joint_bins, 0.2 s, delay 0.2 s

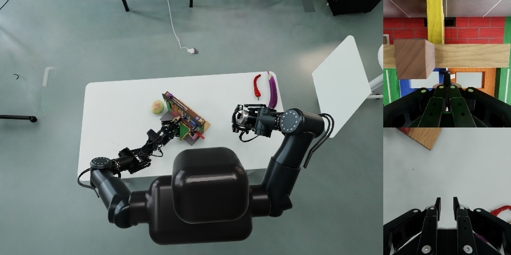R joints 120 -25 -58 102 92 -22 0, 390 -220 154, 33 1 -94, 92 -25 32, 24. L joints -38 24 3 -72 121 38 11, 417 60 110, 70 -69 -16, 70 71 1, 0. Camera 9 17 1214, 31 -1 -95, -7 -100 -1

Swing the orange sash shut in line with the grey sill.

128 128 128 128 128 128 128 71 127 125 127 131 127 127 127 0
